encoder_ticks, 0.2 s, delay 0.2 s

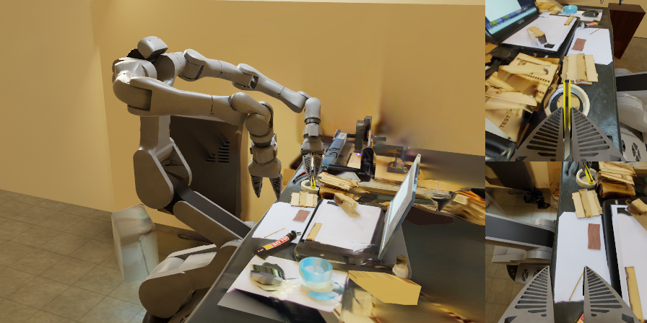R joints 12 -62 -105 -99 34 -25 66, 506 -169 129, -3 42 -91, 100 6 -1, 59. L joints 23 65 83 -65 -43 -5 -64, 564 262 37, 18 -68 -71, -97 -26 0, 12. Camera 958 -1669 818, -32 88 -34, 94 34 0
2183,1339,857,921,2439,1766,2799,59,2311,2784,2989,1307,1555,1990,1321,12

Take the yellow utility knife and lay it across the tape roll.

2183,1339,856,921,2440,1767,2799,60,2309,2786,2988,1309,1551,1988,1316,28
